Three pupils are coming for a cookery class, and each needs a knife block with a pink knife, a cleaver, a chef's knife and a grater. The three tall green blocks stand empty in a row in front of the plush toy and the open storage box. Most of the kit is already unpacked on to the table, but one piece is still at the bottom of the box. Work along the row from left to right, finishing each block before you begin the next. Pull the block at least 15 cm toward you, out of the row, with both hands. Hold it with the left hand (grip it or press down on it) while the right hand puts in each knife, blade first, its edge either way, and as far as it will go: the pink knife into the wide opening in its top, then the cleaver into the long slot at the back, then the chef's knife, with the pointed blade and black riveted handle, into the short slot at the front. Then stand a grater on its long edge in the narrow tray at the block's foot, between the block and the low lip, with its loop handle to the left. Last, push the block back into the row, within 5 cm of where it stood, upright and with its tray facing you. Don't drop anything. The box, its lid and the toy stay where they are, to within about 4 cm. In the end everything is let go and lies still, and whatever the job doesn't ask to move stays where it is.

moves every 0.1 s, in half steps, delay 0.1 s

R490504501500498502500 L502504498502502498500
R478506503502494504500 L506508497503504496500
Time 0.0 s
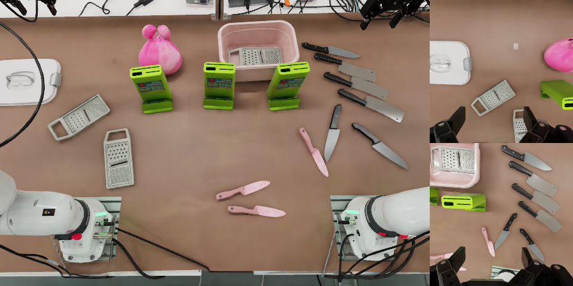C571 R616652387497599487599505513085e635587279 L361658408494599491600506504083e374596295

R450514504505488507500 L511518493509512491500
R422520508508480513500 L519526488512518486500
R422520506508480513500 L520520481512518484500
R416522504508478513500 L521518471514518482500
R414522505510478515500 L522516467516520482500
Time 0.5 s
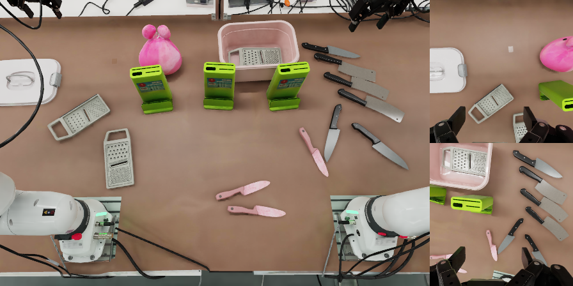C571 R606655389493599490597509522085e635587279 L363664409499600496600501496083e374594292

R404524506510476517500 L526520465520522479500
R426518503508480515500 L522514465516518484500
R424518503508480515500 L522516463516518484500
R420520506510478517500 L524518465516520482500
R408522507510476519500 L526522467518522480500
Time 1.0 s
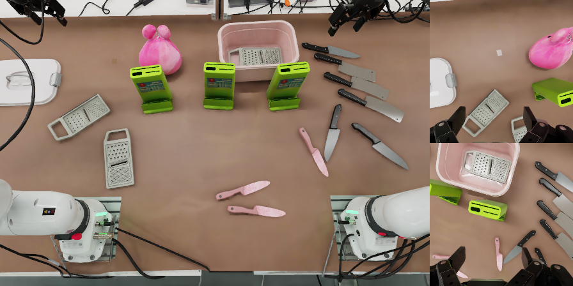C571 R590660390485599494592516536085e633587279 L367669406510599505598491482083e373591284

R424518503508480513500 L520516469514516484500
R422520504508480513500 L520516467516516484500
R416520506510478515500 L522516469518518484500
R404522508510476519500 L526520469520522481500
R424518505508482515500 L518514469516516486500
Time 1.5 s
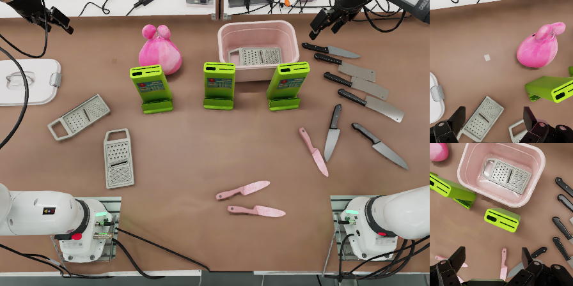C571 R577663391479598497586520547085e631587280 L371674404519597511595485471083e373590280

R422520504508480515500 L518514468516516486500
R418520506510478515500 L520514469518518484500
R406522508510476517500 L522518469520522481500
R422518504508482513500 L517512472516516486500
R420520504508480515500 L517514472516516486500
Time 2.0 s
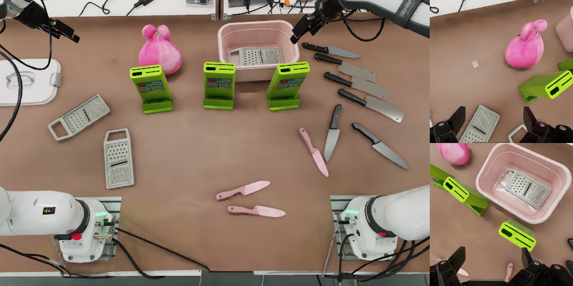C571 R563668392472596500578523558085e629588282 L374680402530594516589479459083e373589276

R416520506510478517500 L521512473518518484500
R406522508512476519500 L525516473522520481500
R424516505510482515500 L517510474518514486500
R420518504508480515500 L519512471518514486500
R416518504510478515500 L523512473520516485500
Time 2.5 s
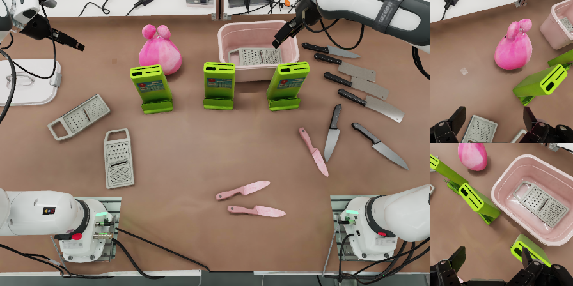C571 R550672393465593501569525568085e626590286 L378686399540589520582475448083e372588275

R404520506512476519500 L527514472522520483500
R420514506510482515500 L519510475518516486500
R418516506510482515500 L521512475518516486500
R412516509510480517500 L523512477518516486500
R401516510510476519500 L527518476522518483500
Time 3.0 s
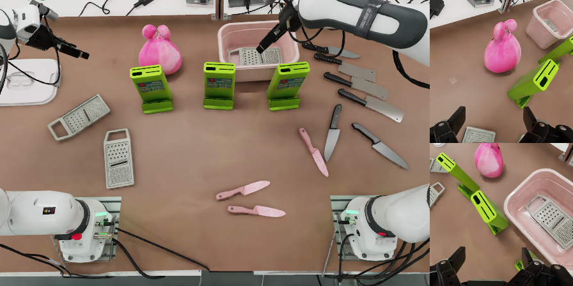C571 R536677393457590502558526577085e623592289 L381691396551583523573473437083e372588274

R419512510508480515500 L522512481517514488500
R413512513510480515500 L522516481519514488500
R407512516510480517500 L524520485518516486500
R395514513513476521500 L528526484522520483500
R413510513510482517500 L521522487516516486500
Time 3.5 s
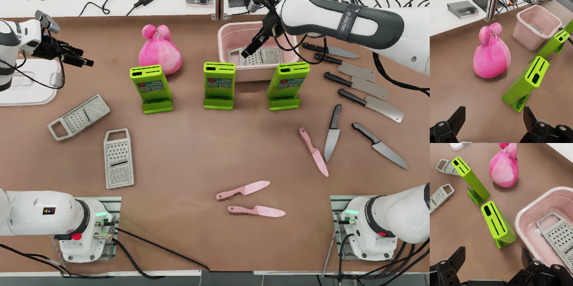C571 R520682393449586502544524586085e619595295 L386696393561575526562475425083e372589275

R411512513510480517500 L523526487514516486500
R407512514510480519500 L525526489516518484500
R397514513513476521500 L529530488520520481500
R413510513510482517500 L521524491514516486500
R411512511510482519500 L521526491516516486500
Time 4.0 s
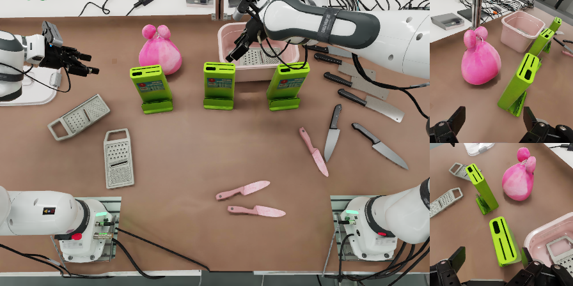C571 R507686393442582500531522592085e614600301 L390702390569567525552478417083e371590279

R405512512511480521500 L523524491518518484500
R395514511513476523500 L527528489520520479500
R413510513510482519500 L519524492516514484500
R409512513510482519500 L517524494516514484500
R405514512513480521500 L521524493518516484500
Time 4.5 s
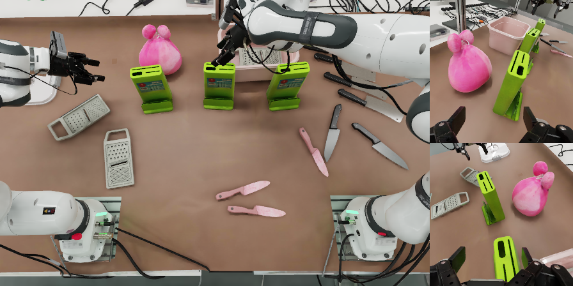C571 R495691393437577498519518596085e610606307 L394707388577560523541482411083e371591285

R395516511513478523500 L525524493520518481500
R411510511510482519500 L518518496516514484500
R409514511511482521500 L518520500516514484500
R405516512513480523500 L520518501520516481500
R394518509513478527500 L523520505522518479500
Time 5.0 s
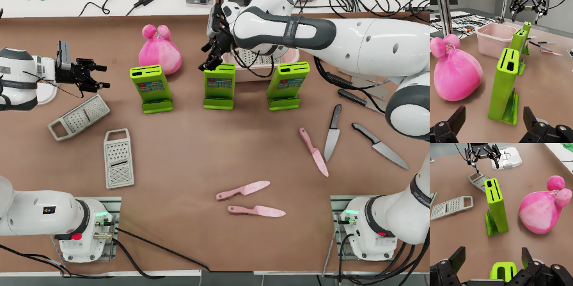C571 R481696393431572495505512599085e605614314 L399712385584551520530487405083e370594291

R412512509511484521500 L517516510518514484500
R408516509511484521500 L520518514516512484500
R410516509511484521500 L526516515516512484500
R410516507511484523500 L530514514516512484500
R421512510509488521500 L526512515514510486500
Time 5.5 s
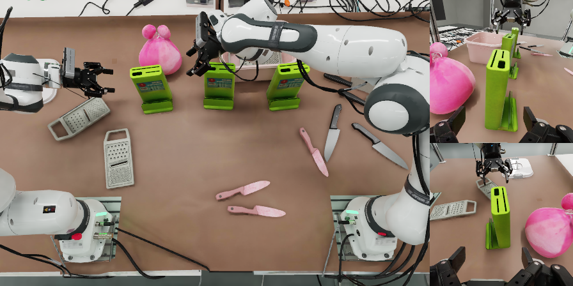C571 R468702392425566490493506600085e600624319 L403716384589542516520494402083e369598298

R429512511508490517500 L524510515513508488500
R439506512506494515500 L520506518511506491500
R445502511506494513500 L520502516509504491500
R453498508505496511500 L518500516509502491500
R459498507505496509500 L514498514507502491500
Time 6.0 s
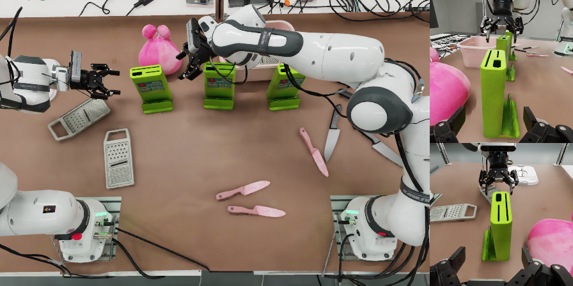C571 R459706392422562489488503599085e595633322 L408719384592538513515498401083e369601303

R463496507505496509500 L512498515507502493500
R469494508505496507500 L510496515505502493500
R470496506503498508500 L512496515505500493500
R470498506503498506500 L514498516505500493500
R472498503503498506500 L514498514505500493500
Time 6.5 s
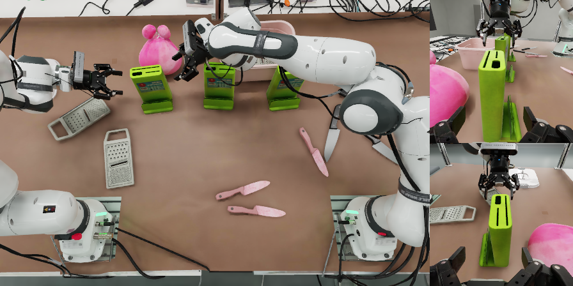C571 R456708392421560488487502599085e593637322 L410720385592537513514499401083e369601304

R476496505503498506500 L510498515503500496500
R480492504 L508496513503498496500
R485490506 L504496514503498496500
R485488506 L504496514503498496500
R487488506 L503496512
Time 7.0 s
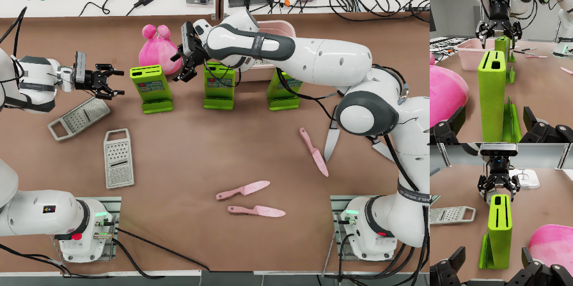C571 R455708392421560488487502599085e592639323 L411720385592536512514499401083e370602304

R486492504 L503496512
R490496503 L503496510
R494500501 L501498508
L499498504
hold
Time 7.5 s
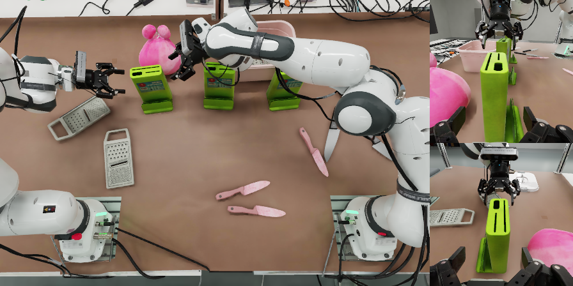C571 R453707393420558489486500599085e592640323 L411719386593535514515500401083e369602305

hold
hold
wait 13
R498502498 L506500499
R492506499 L510502501
R476514499 L527508505
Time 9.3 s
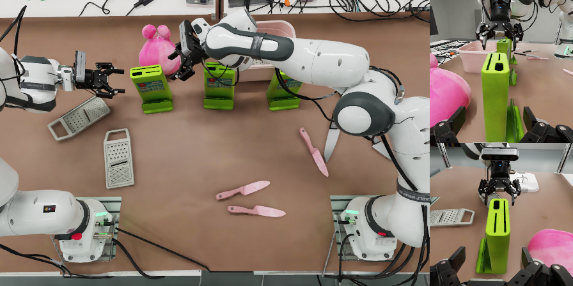C571 R452707392420559488486500599085e590642322 L412719386593534513514500401083e370603306

R460522501 L539514507
R444534505500500498500 L554522509
R435544508 L560532511
R431550511498504500492 L562536510500498504492
R433550510498504502492 L558538511500498504492
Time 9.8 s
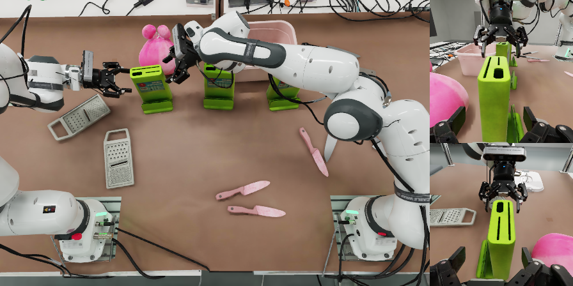C571 R444712390421560486483500599081e585652320 L421721388593533514514500401080e372603307

R445542513498504502492 L543534509500498504492
R460532515500506504500 L529528508
R474520517500506504490e468614468 L515522508500498504490
R486510516500506504490 L505516509500498504490
R493504511500504500490 L503514510500498504490
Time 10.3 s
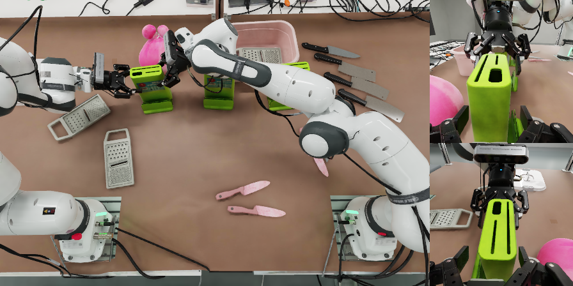C571 R438717390420559487484500599068e578668316 L426723388593533514514500401067e373604308

R497498508 L503514510
R497494508 L503514510
R495488509 L503514508
R497490506 L503512508
R499494504 L503510506
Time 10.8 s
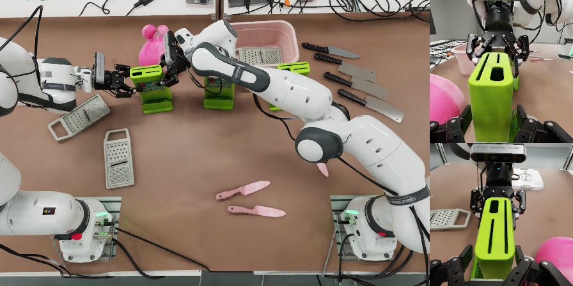C571 R438717391420559488485500599067e577673315 L426724388593534514515500401066e374605309

L500506504
hold
hold
hold
hold
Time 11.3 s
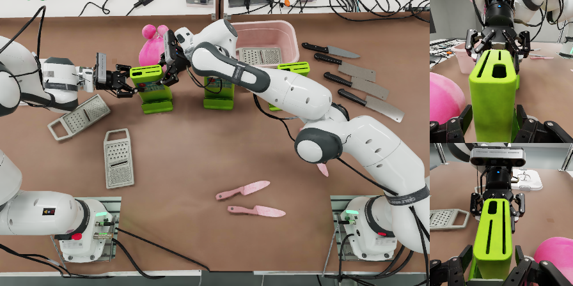C571 R438717391420559489485499599067e577673315 L426725389593535514515500401066e374605309

R498500500498500500460 L498498498500500500460
R500500502498500500460 L500498498500500500460
R500500504498500500460 L500498498500500500460
R500500504498500500460 L500498498500502500460
R500500502500498500460 L500498498500502500460
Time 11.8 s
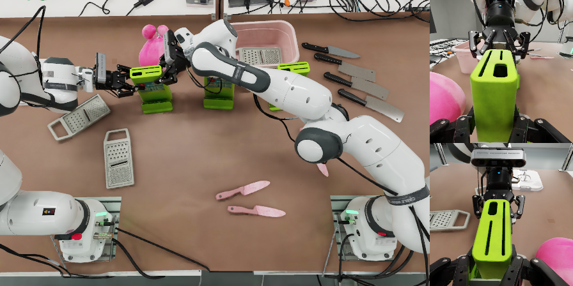C571 R438717391420559488486500599050e577673314 L426725389593535515515500401049e374605309

R500500502500498500460 L500498498500500500460
L500498498500500500460
hold
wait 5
R500502500 L500498496
R500502498 L501498492
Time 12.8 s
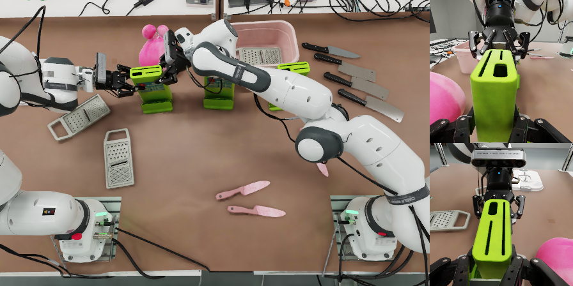C571 R438717391420559488485500599050e577672315 L426725389593535514515500401049e374605309

R501502490 L502498486
R504502483 L503498477
R506502471e539390541 L506500465
R509504461e548374544 L510500454
R517504443 L516500437
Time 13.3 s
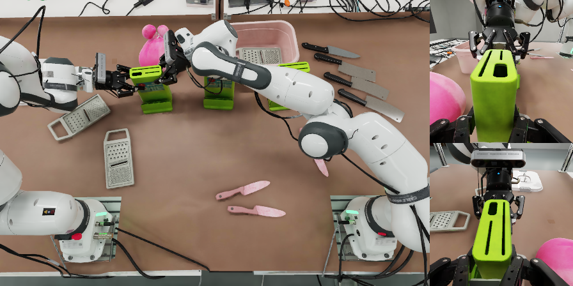C571 R438716390419558489486500599050e579666317 L426725389593535515515501401049e374605308

R524506433 L523502427
R531506426500496496490 L530502418
R535506423500496496490 L534502415
R541506422 L540502414
R545508426 L544502416
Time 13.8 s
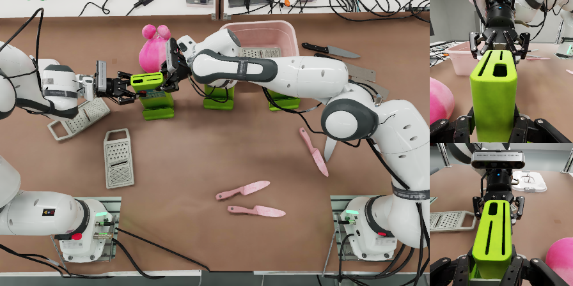C571 R441716380419558489486500599049e587649322 L429725379593533515515502401049e375602305

R550508429 L548502419
R554508433 L551502423
R557506437 L553502427
R559506438 L556500429
R559506440 L556500431
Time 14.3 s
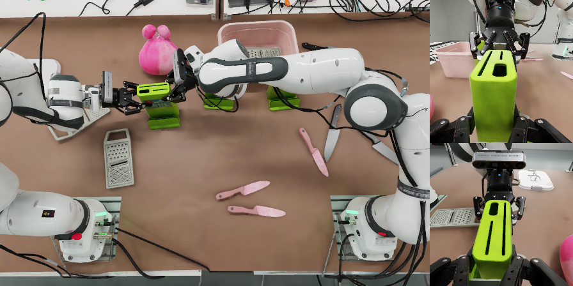C571 R448716370420558488485499599050e596638324 L437725368593533515515501401049e377599300

R559506442498496498490 L556500433497498504490
R560504446 L557500437
R560504448 L557500439
R560504450 L557500440
R561504452 L557498442
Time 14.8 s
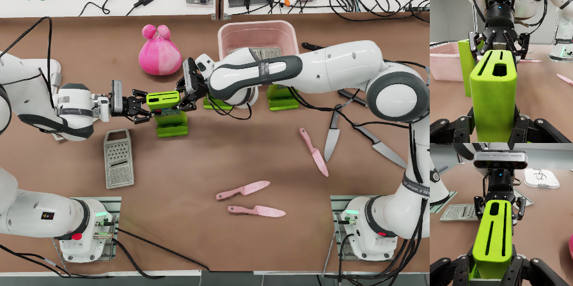C571 R458716361420559487483499599050e605630326 L447725360593533515516501401049e380597296

R561504454 L558498444
R563504456 L558498444497498504490
R546504468 L541498459
R543504472 L537498461
R537502477 L534498466
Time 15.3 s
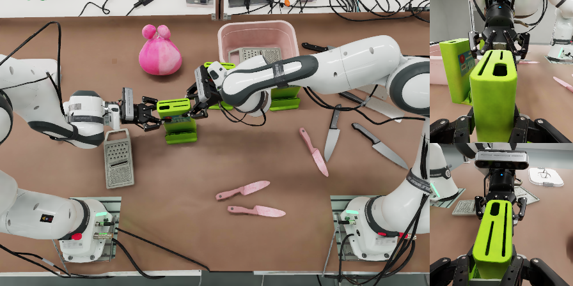C571 R467716354420559487482499598050e613626328 L456725353593533515515501401049e383595293

R532502480 L529498470
R532502482 L527498470
R528502484 L525498473
R525502487 L521498475
R519502490 L515498478
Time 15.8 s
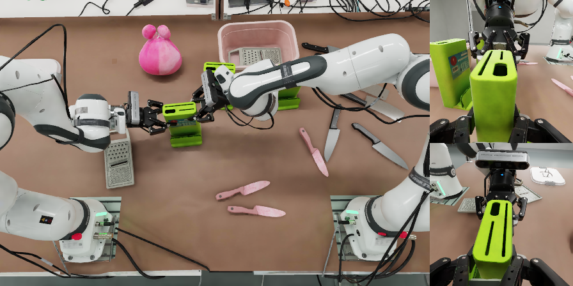C571 R473716351420559486482499598050e618624328 L461725349593533515515501401049e385595292

R519502492 L516498480
R519502492 L516498480
R517502494 L514498482
R515502494 L512498482
R512502497 L508498485
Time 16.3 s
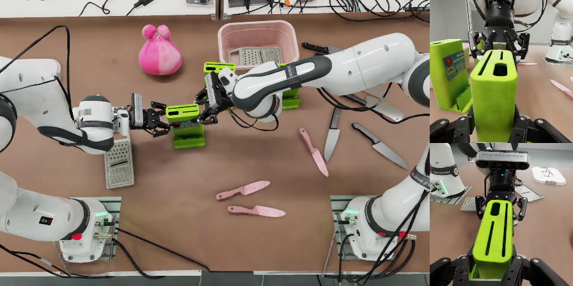C571 R475716349420559486482499598050e620624329 L464725348593533514515500401049e386595292

R510502497 L504498485
R506502499 L502498488
R504502500 L501498490
R504502501 L501498490499496504490
R504502501 L501498490499496504490
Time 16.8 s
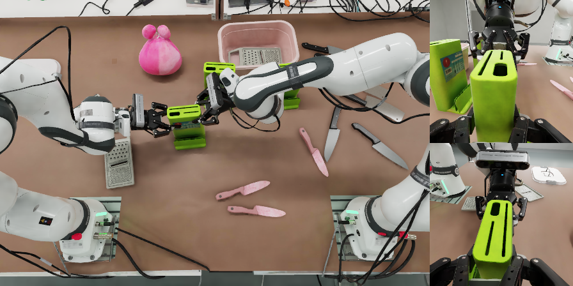C571 R476716349420559486482498598050e621623329 L465725347593533515515500401049e386595291

R504502501 L499498490
R502502504 L499498492
R501502506 L497498494
R499502506 L498498496
R499502506 L498498496
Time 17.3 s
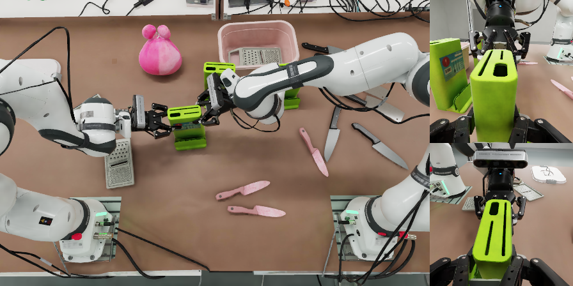C571 R476716348420559486483500599049e621623328 L465725346592535516517501401049e386594290

R499502506
R499502508
R499502506
R499502508
R499502508
R499502508
R499502506
R499502506
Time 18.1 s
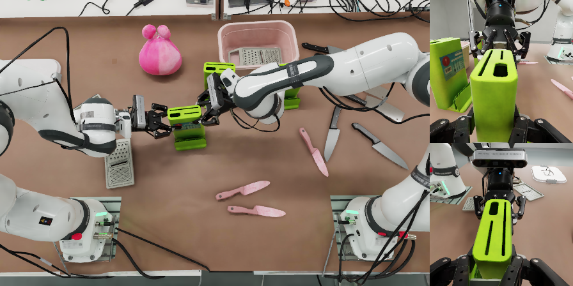C571 R476716348420559486483500599049e621623328 L465725346592535516517500401049e386594289

R499502506
R499502506
R499502506
R501502506
R501502506
R501502506
R501502506502500500526
R501502506502500500526
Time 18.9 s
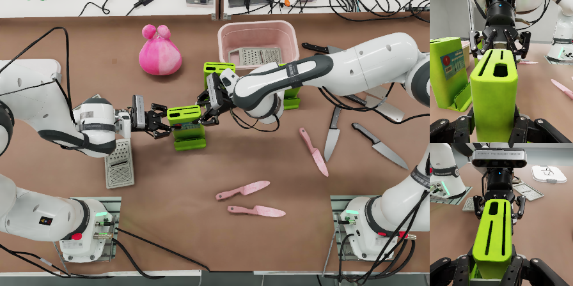C571 R476716348420559486483501599049e621623328 L464725346592535516517500402049e386594289

R501500506502500500526
R500500504502500500521
R495494491500498500508 L502498502
R492490485 L502498504
R494490487 L505498505
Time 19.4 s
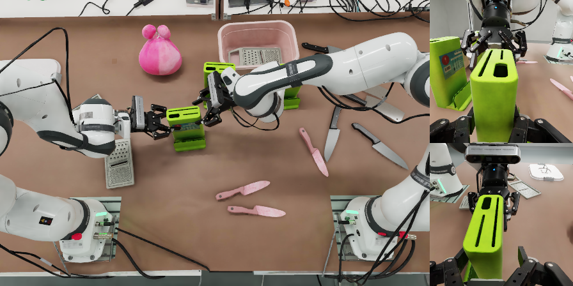C571 R477718350420559487484500599075e620623328 L464725345592536516517500401049e386594289

R497492488 L505496505
R499494492 L505496505
R501494494 L505496505
R501496494 L505496505
R503498496 L505498505
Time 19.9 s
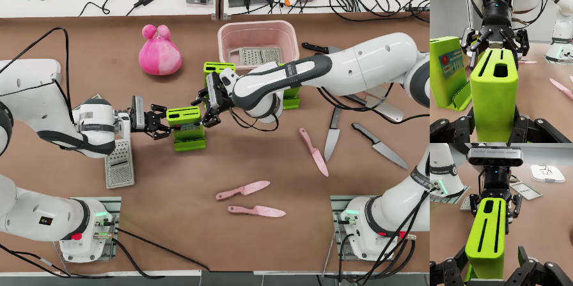C571 R476717349420559487484500599075e620622328 L464725345592535516517500401049e386594289

R503500496 L503498506
R504500498 L503498506
R510496499 L503500506
R516492500 L501500506
R535480504 L501500506
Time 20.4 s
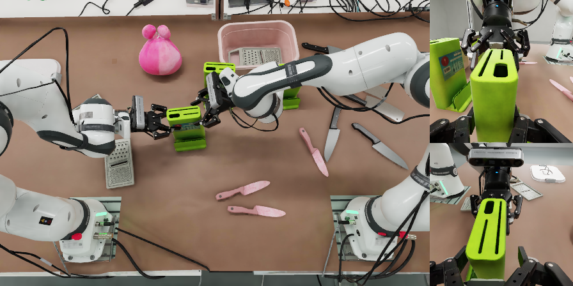C571 R476716349420559487484500599075e622621327 L464725346592535516517500401049e386594289

R551470506 L500502504
R573462505500498496500
R591458503501498494500
R585464500501498492500
R591472489502498484500
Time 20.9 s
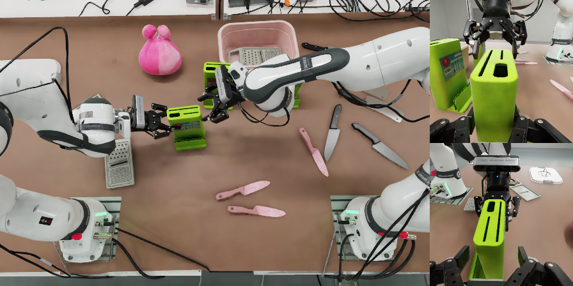C571 R487709351421560485483501598075e629614323 L465725346592535516517500401049e386594289

R594480478503498475500
R580486478503498475500
R576496460506498465500
R570508445507496459500
R556522429508496453500
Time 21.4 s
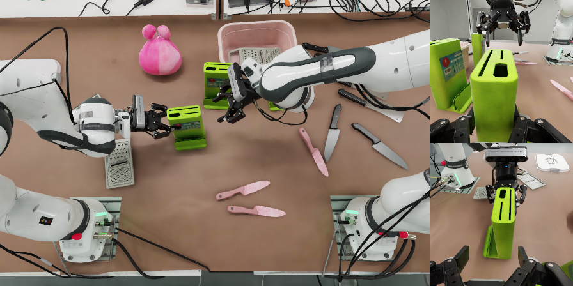C571 R499707345430570482480505598075e631603311 L465725346592535516517500401049e386594289

R543532424512494450500
R529528440513496458500
R515526440514494464469
R510528438512494466469
R508532436510492468470
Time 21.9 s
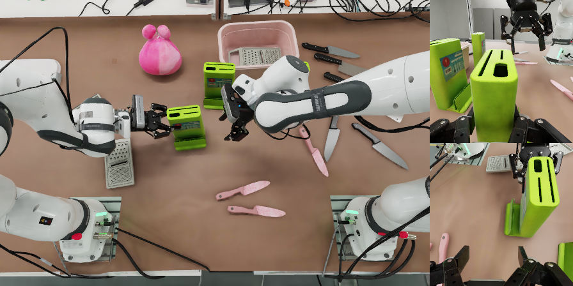C571 R505715328455588482478508597052e621594294 L464725346592535516517500401049e386594289

R505534431510492470486
R505534427510492470500
R507532425512492470500
R503520447510492481500
R503518447510492481500
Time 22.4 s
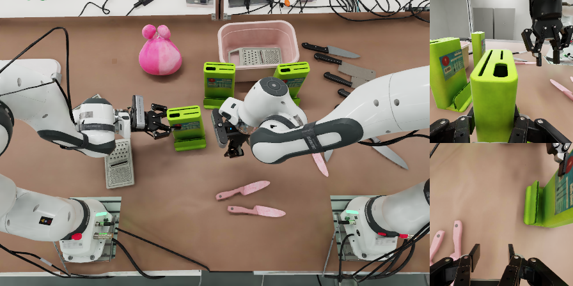C571 R507722313473595485475509596045e615593288 L464725346592535516517500401049e386594289

R507522443511492478500
R508528433513492474500
R501520443510494483500
R496520438510492483500
R498524438511492478500
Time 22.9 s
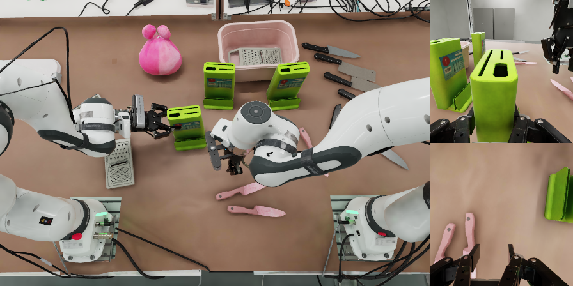C571 R510728301488599490474507596045e611594285 L464725346592535516517500401049e386594289

R501532429513492474500
R492538420512492470500
R485544415512492470500
R476546424511494472500
R472556437507494477500
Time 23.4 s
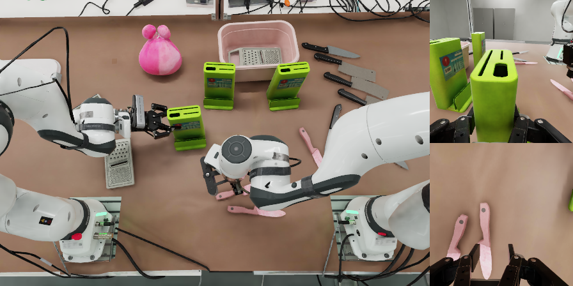C571 R514732287508600502472500596045e605596283 L464725346592535516517500401049e386594289

R472564451505494479500
R473566463504496481500
R472554473500496486500
R471550479499496490500
R472546487499496494500
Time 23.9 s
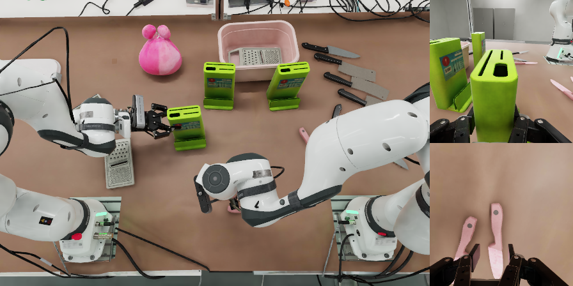C571 R514740282518598506472499596045e597600284 L464725346592535516517500401049e386594289

R474544489
R478542489
R478540487498494496500
R478536487498494498500
R476536487
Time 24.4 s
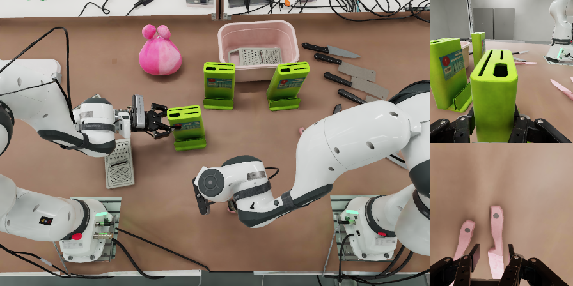C571 R514743282520598507472499596045e594603286 L464725346592535516517500401049e386594289

R476536487
R476536489
R476532489
R476528489
R474524487
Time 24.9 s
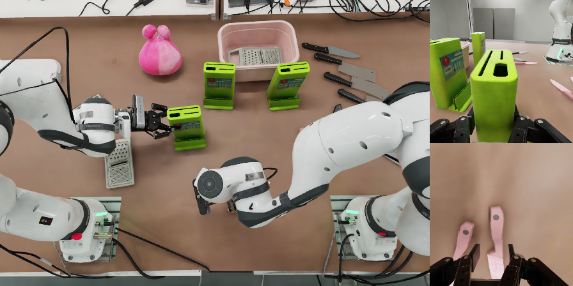C571 R514745282521598507472499596045e592605287 L464725346592535516517500401049e386594289

R474522487
R476520487
R483516492
R492510497
R496502500
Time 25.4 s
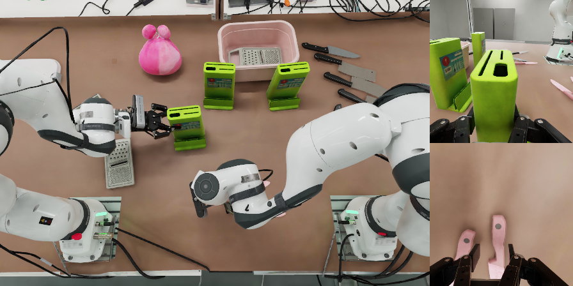C571 R511749280520598506471500596045e589607287 L464725346592535516517500401049e386594289

R500496502
R502494502
R504494501
R504494501
R504494501
R504494501
R504494501
R504494501
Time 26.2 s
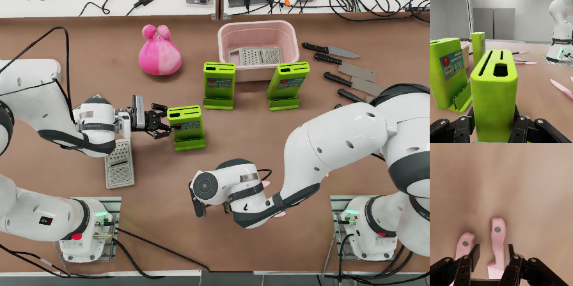C571 R510749280520598506471500596045e589607288 L464725346592535516517500401049e386594289

R504494501
R504494501
R506496501
R506498499
R508500499
